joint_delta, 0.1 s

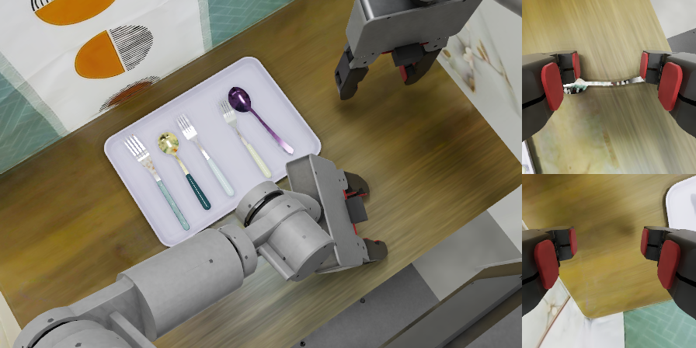R joints 38 107 81 60 -162 -69 21, 442 -293 112, 0 0 -100, 35 94 0, 106. L joints -42 114 -160 87 26 35 31, 239 -135 26, -18 -44 -88, -92 40 -1, 106. Camera 222 128 1032, 20 -14 -97, -56 -83 0

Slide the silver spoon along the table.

R498502501498500501500499 L482500500514497503488499
